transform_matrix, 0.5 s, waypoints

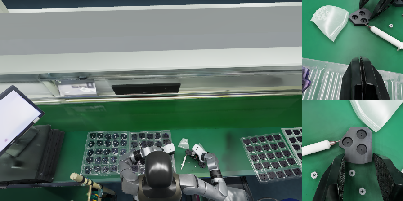R 216 -243 11, 44 48 -76, 73 -68 -2, 33. L 217 -119 46, 13 -76 -63, -98 -18 1, 0. Camera -128 38 1177, 56 -1 -83, -3 -100 -1
right matrix: 0.527 0.729 0.436 0.216 0.546 -0.684 0.484 -0.243 0.651 -0.017 -0.758 0.011; gripper: 0.033
left matrix: 0.124 -0.983 0.133 0.217 -0.618 -0.182 -0.765 -0.119 0.776 0.013 -0.631 0.046; gripper: 0.000

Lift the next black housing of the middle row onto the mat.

right matrix: 0.530 0.722 0.444 0.216 0.542 -0.691 0.477 -0.245 0.652 -0.013 -0.758 0.011; gripper: 0.048
left matrix: 0.120 -0.984 0.133 0.217 -0.617 -0.179 -0.766 -0.120 0.778 0.010 -0.628 0.047
